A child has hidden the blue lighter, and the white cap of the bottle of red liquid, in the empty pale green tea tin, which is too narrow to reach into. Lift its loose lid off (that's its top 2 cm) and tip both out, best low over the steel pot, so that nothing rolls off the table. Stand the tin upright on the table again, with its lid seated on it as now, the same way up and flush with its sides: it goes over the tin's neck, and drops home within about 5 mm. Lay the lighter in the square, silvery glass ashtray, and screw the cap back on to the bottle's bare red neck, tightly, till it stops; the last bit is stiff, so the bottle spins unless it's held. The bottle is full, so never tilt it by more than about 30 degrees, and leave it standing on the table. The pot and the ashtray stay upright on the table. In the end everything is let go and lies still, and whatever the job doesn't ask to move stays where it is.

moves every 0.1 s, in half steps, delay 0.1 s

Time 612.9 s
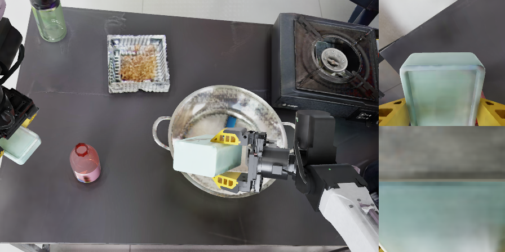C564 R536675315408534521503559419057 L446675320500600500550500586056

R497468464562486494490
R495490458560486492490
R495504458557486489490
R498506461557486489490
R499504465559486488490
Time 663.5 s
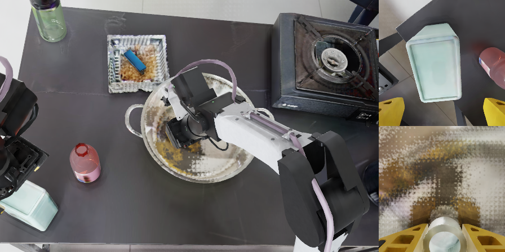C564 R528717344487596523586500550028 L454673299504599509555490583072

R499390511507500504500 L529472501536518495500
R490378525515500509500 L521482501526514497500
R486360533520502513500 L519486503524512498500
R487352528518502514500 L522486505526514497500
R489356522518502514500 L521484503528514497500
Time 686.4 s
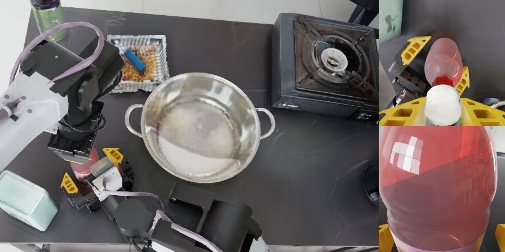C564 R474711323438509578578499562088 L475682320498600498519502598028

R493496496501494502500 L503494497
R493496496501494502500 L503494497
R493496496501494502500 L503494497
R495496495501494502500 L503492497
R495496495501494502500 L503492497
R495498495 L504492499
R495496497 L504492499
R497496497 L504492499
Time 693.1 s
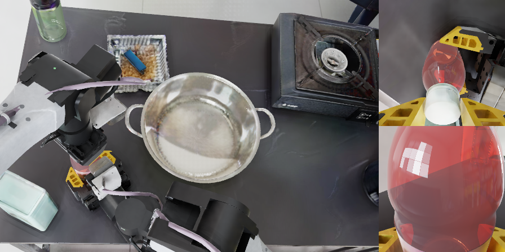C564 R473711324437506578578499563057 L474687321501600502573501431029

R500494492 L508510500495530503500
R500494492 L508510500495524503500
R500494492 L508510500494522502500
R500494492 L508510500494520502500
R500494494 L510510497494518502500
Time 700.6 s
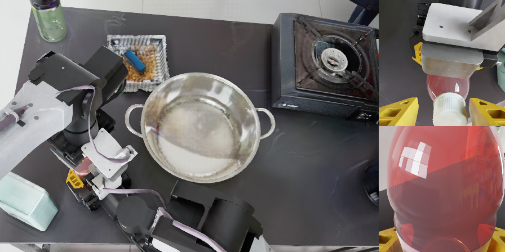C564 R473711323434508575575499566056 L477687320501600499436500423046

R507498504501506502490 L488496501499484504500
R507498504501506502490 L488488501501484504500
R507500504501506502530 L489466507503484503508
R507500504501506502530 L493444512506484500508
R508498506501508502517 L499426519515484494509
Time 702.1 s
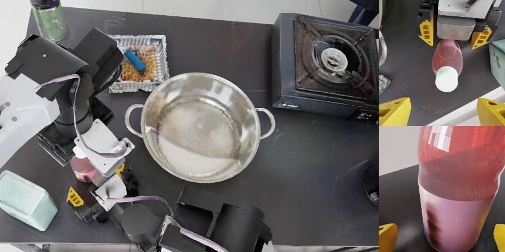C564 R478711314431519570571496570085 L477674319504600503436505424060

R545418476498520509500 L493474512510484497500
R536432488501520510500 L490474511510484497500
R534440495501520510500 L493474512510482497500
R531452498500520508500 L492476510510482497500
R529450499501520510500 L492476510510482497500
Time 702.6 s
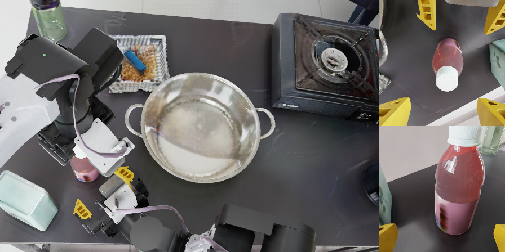C564 R483703307432522570571496570085 L477674319504600503435505424060

R525450502503518510500 L490476511510482497500
R524460506503518510500 L490476511510482497500
R522464506503518510500 L490476511510482497500
R522466505502518508500 L490476511510482497500
R522464505502518508500 L492476510510482497500
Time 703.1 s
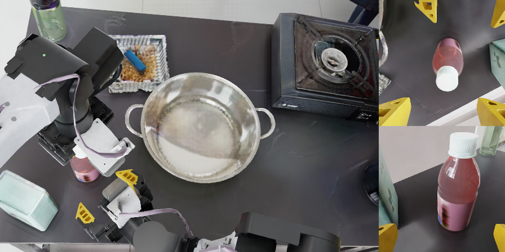C564 R484699305432524570571497570085 L477673319504600503435505424060

R522458505503518510500 L492476510510484497500
R521464509505520511500 L492482508508486498500
R520468511505520511500 L494486508506488500500
R520474513504518509500 L493490506504488501500
R519474516504518509500 L494490508504488501500
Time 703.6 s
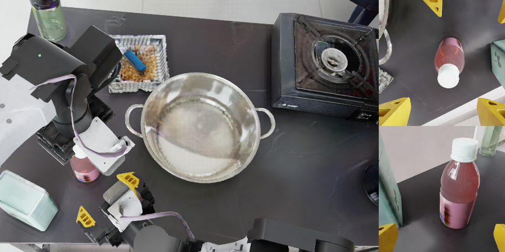C564 R485697303433524570571497570085 L477672320505600505437507423060

R519472516504518509500 L492490508506488500500
R517472516504518509500 L492490508506488500500
R517474516504518509500 L491490506504488501500
R516474514504518509500 L491492504504488501500
R516474514504518509500 L491492506504488501500
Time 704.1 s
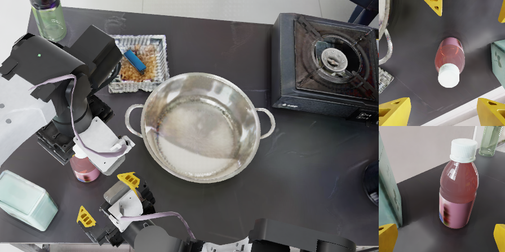C564 R485697303433524570572497570085 L477672320505600505437507423060

R516476514504518509500 L491492506504488501500
R517476516503518510500 L491492504504488501500
R517476516503518510500 L491492504504488501500
R516474514504516509500 L491492504502488501500
R516472514504516509500 L491492504502488501500
R517474516504516509500 L493492506504488501500
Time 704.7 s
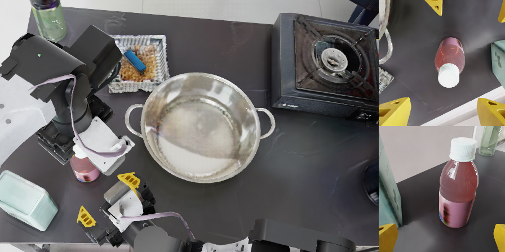C564 R485697303433524570572497570085 L477672320505600505437507423060

R517474516504516509500 L494492508504488501500
R516476514504516509500 L493492506504488501500
R516476514504516509500 L491492506504488501500
R517476516504516509500 L492492508504488501500
R515476517504516509500 L491492506504490501500
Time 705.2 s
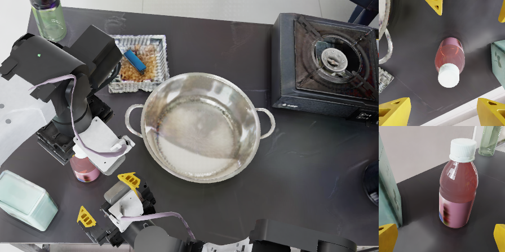C564 R485697303433524570572497570085 L477672320505600505437507423060

R514476515504516509500 L493492506504490501500
R514476515504516509500 L493492506504490501500
R515476517504516509500 L491492506504490501500
R515476517504516509500 L491492506504488501500
R514476515504516509500 L493492506504490501500
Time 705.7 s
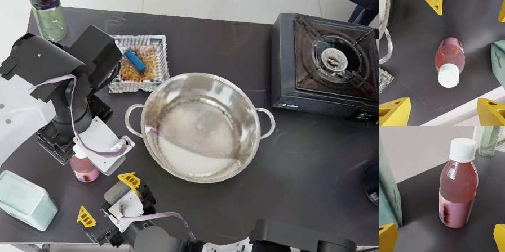C564 R485697303433524570572497570085 L477672320505600505437507423060

R514476515504516509500 L491492504504490501500
R515474517504516509500 L491492504504490501500
R515476517504516509500 L491492504502490501500
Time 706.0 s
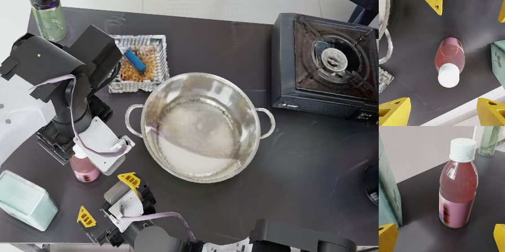C564 R485697303433524570572497570085 L477672320505600505437507423060

done
